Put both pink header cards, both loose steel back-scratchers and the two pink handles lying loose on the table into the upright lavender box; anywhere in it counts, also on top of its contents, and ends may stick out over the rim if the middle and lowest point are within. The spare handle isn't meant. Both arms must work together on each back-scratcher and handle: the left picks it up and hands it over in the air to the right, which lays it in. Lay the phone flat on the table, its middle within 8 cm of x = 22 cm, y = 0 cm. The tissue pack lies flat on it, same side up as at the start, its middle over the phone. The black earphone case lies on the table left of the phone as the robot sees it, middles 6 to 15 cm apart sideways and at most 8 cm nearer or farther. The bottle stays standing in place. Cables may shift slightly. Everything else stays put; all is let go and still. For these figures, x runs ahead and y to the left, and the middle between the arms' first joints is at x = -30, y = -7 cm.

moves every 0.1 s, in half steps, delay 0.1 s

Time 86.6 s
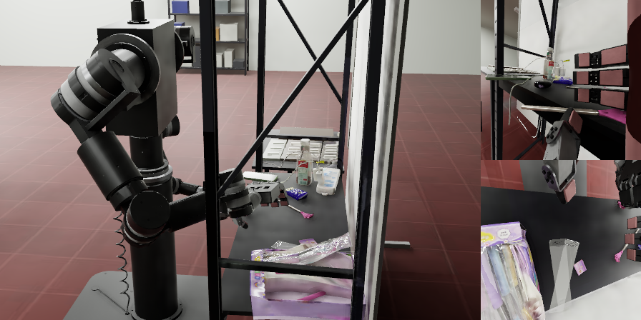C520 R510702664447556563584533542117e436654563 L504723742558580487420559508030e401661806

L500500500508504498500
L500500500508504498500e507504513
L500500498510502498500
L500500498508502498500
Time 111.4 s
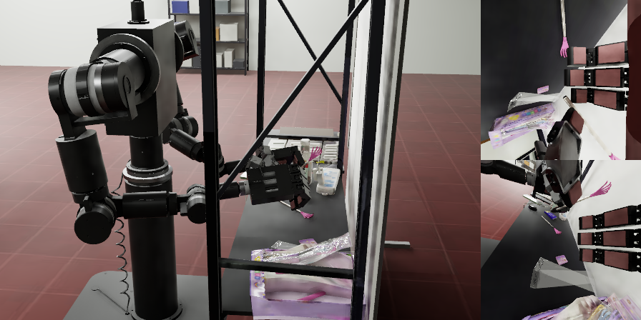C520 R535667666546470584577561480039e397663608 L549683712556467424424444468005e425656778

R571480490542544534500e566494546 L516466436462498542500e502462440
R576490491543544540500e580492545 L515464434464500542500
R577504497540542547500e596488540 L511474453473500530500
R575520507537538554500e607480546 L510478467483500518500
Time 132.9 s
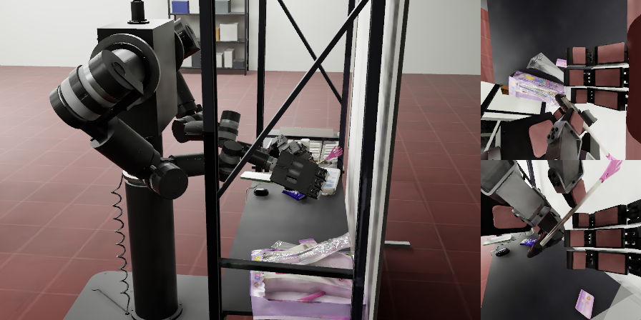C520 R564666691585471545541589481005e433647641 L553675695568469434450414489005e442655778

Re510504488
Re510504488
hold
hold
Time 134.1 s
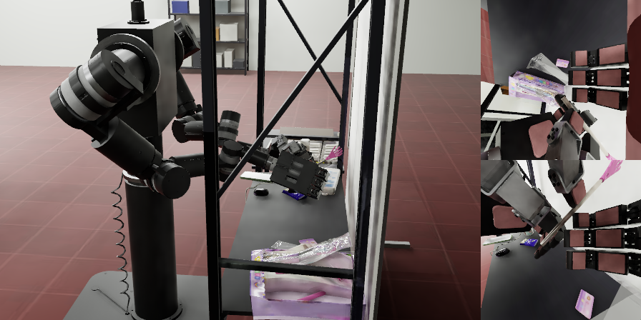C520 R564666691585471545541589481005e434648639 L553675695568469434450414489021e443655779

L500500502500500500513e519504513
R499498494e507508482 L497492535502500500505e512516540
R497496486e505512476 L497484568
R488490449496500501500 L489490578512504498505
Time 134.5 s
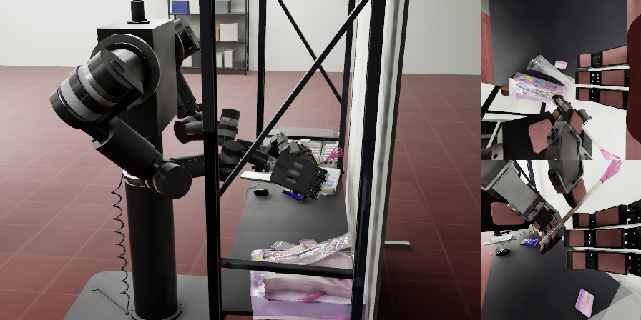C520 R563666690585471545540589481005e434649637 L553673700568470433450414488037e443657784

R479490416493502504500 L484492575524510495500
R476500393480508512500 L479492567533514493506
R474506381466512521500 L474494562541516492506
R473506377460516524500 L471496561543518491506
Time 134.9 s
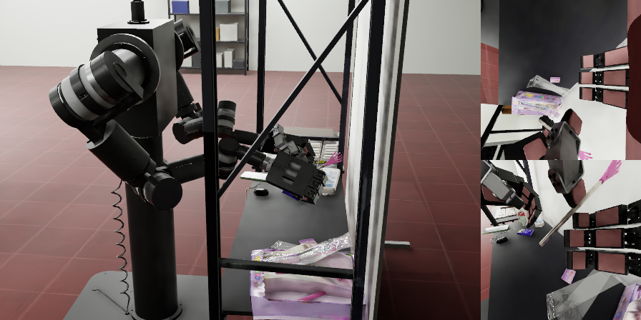C520 R559665671588484545533588467005e430653632 L549672716561483422444421474045e441662798

R475508376458516527500 L471496561543518491507
R476516380462516526500 L471496561543518491507
R478524382466516525500 L471496561543518491506
R479540386471516526500 L471496559543518491507
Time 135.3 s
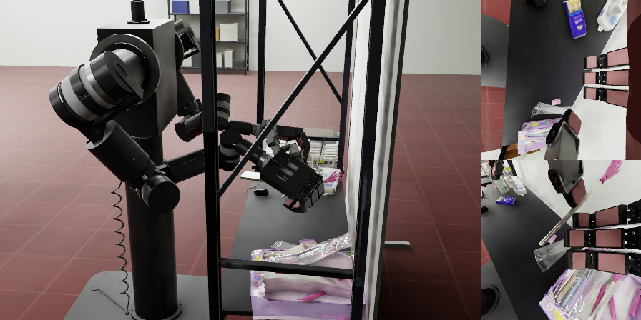C520 R553669645592515535510578439005e431653631 L543670730549508413435437457057e442664812

R482550389477518527500 L471498559543518491506
R480560390479520527500 L470502563540512494506
R480562392479520527500 L469506568538504494506
R481564394481518526500 L466514574532488498508
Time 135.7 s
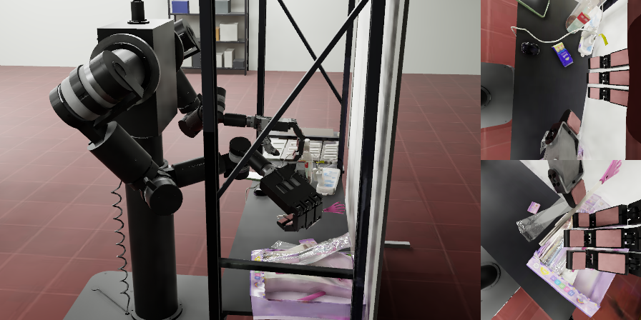C520 R548680621590539517486565425005e435653627 L538670744542533416427458447067e443664825

R483562395483518526500 L463522581527476501507
R487562413486514521500 L460528584521468502508e434510475
R491560435489510515500 L460530586519462502506e429508463
R492560459493506507500 L458534586519460504508
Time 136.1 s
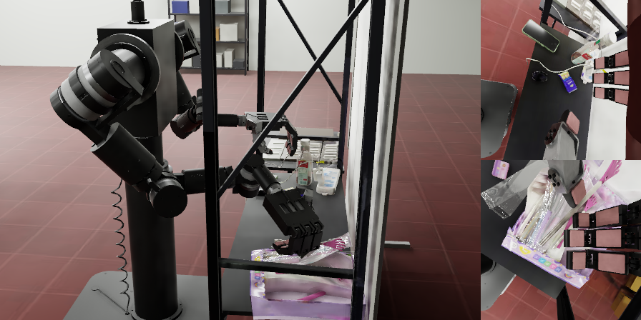C520 R545694601583555501467552421005e441652622 L531673763558548434440471426080e434665824

R495558476 L460532586519462502507
R497544486498500502505 L462532583519462502508
R498530490498500502505 L463534581519462502506
R499514496500500500519 L468540576516464501500
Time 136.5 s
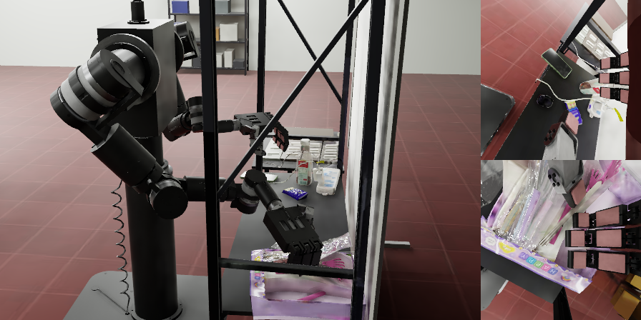C520 R544704596582557499464549421008e441653619 L524680783574556463466483407092e425665817

R498504498500500500519 L470546571513466502500
R500498500500500500511 L473550567511468502500e488498480
R500496502 L474556564509468502500e494498479
R494454509 L474558562507468503500
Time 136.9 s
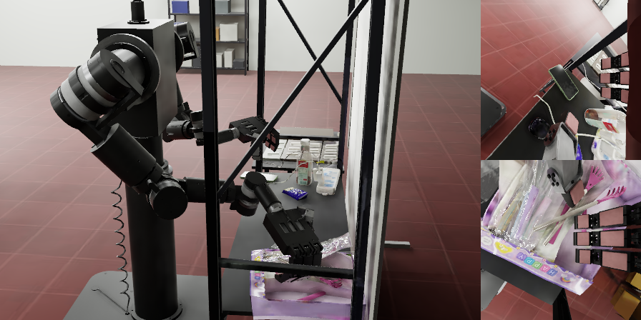C520 R544705596582557499464549421032e441653619 L518689799580559489492492401092e422665812

R489414516 L476556562508470500500
R493416536498488498500 L479556557508472500500
R497430554495478497500 L482556553506474501500
R497454578491462494511 L490554541502484502500
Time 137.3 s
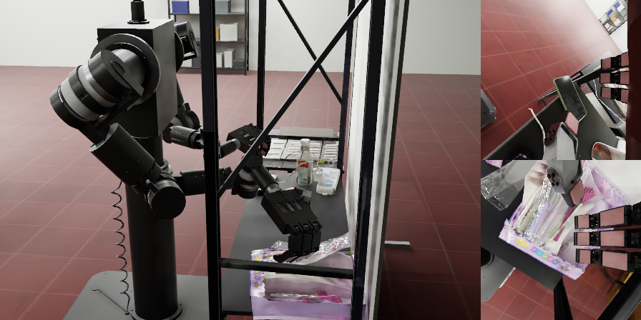C520 R542690601582557503469548418032e438654621 L513702812580560510514498401093e424665809

R501470596488448492511 L496554531500492502500
R498480600487444495511 L498546521
R500484602486444493507 L501538514
R504498599484444493508 L502520508
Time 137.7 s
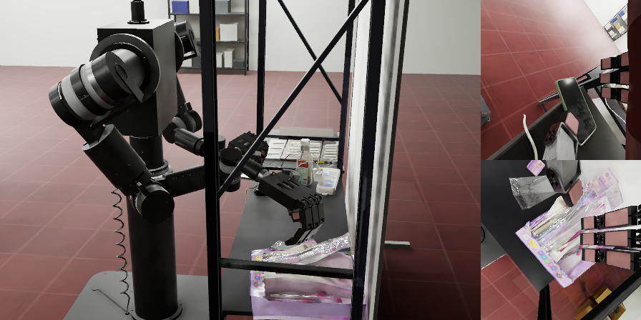C520 R543683622579555529506540409050e428658620 L512712818578560515520499402093e427665808

R506512593483444495506e462516473 L500504502
R509532584483444495505e472516465
R511548577481446496500
R514556571476446495500
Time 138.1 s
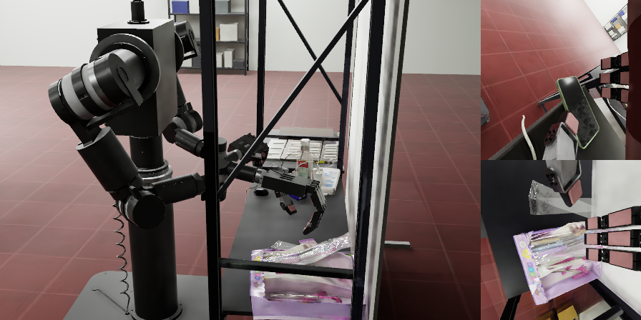C520 R545687642563557553546528416060e422662613 L512713818578560515520499402093e427665808

R516558570476446495500
R515564562479452496505
R515564554483456497505
R515570542485466497500e546490464
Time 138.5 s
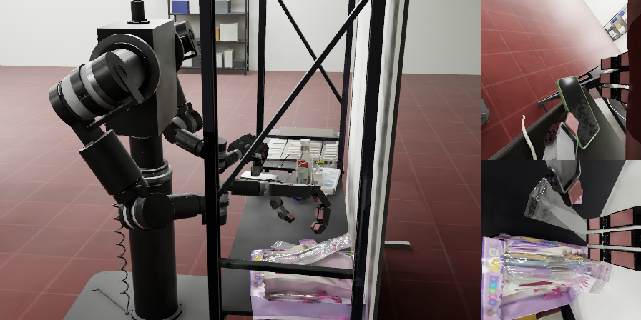C520 R548700658542563565576515437064e427662600 L512713818578560515520499402093e428665808

R513576532489476496500e545488481
R508560521491484498500
R508542511494490499500
R504520507
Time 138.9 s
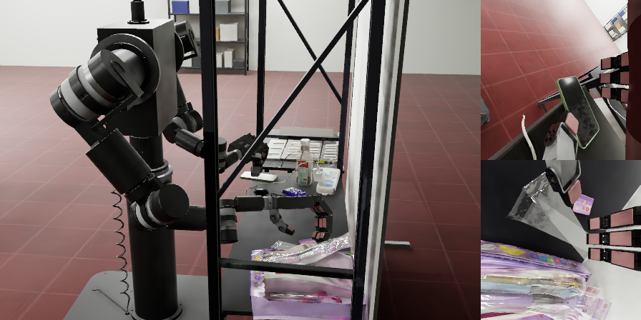C520 R550714665532567567585510449064e436660595 L512713818578560515520499402093e428665808

Re497500507
hold
hold
hold
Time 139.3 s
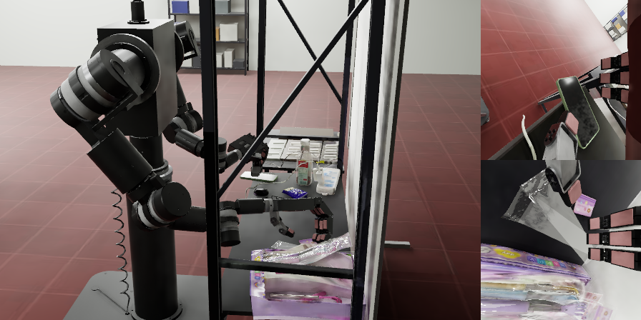C520 R551716665531567567586510450064e437660596 L512713818578560515520499402093e428665808

hold
hold
hold
R500502500
R500504500
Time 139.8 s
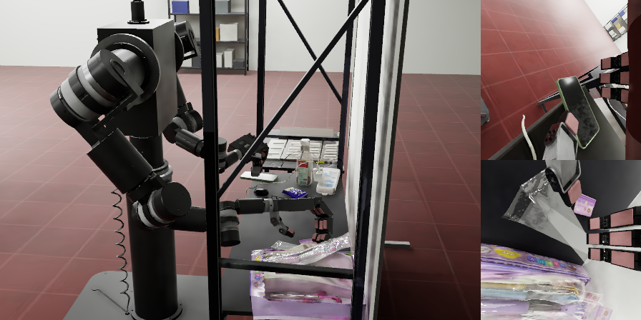C520 R550716665531567567586510450064e437660596 L512713818578560515520499402093e428665808

R502504500
R502504500
R500506500498498498500e488504511
R500506500e486504513
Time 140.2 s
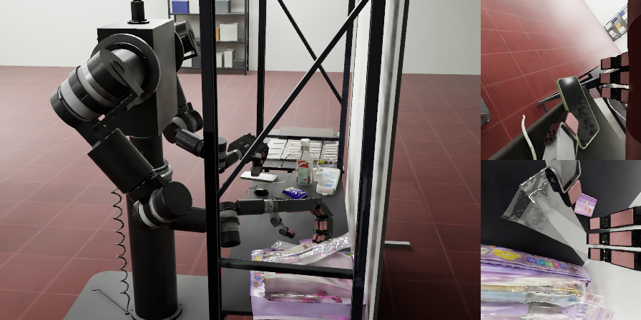C520 R551716665531567567586510451064e437660596 L512713818578560515520499402093e428665808

R502506498
R500504500
R500504500
R500504500
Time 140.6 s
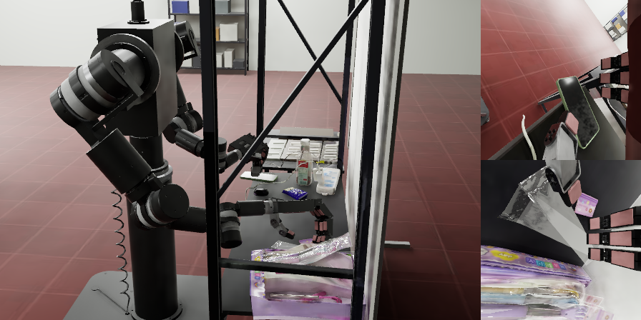C520 R551717665531568567587509451064e436660597 L512713818578560515520499402093e428665808

R500504500
R502506500
R502506500
R500504500e491502508
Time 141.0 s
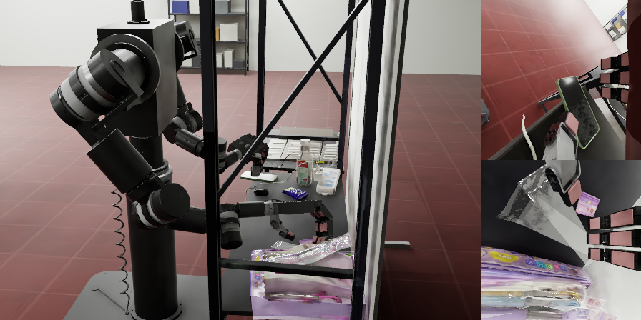C520 R551719665531568567587509451064e436660598 L512713818578560515520499402093e428665808

R500504502e490502510
R500506500
hold
R500504500
